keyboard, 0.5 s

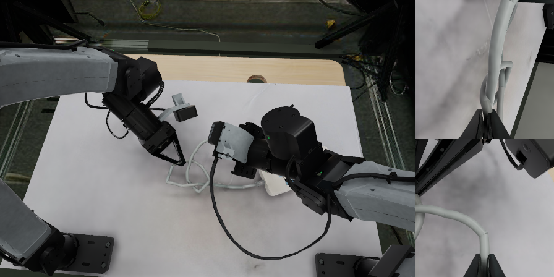R 10 484 185, -72 55 42, 30 -30 91, 6. L -77 496 153, 61 60 -52, 38 -80 -47, 6. Camera 558, -3 93 38, 100 3 0

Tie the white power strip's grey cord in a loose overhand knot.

R> d4 f7 w16 k3 q1 j5 x6 L> a2 f2 s2 k1 e2 l4 x6
